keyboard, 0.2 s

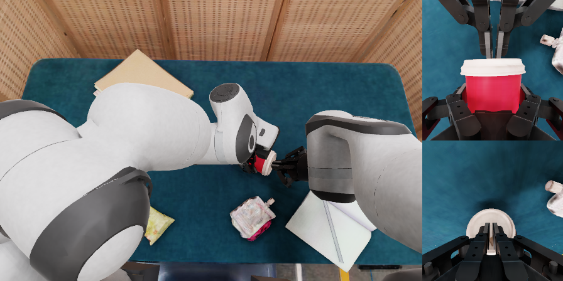R 197 787 236, -49 82 30, -51 0 -86, 6. L 146 819 265, 36 91 -18, -48 1 -88, 67. Camera 861, 0 93 37, 100 0 0

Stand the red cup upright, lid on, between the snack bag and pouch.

R> x1 L> x1
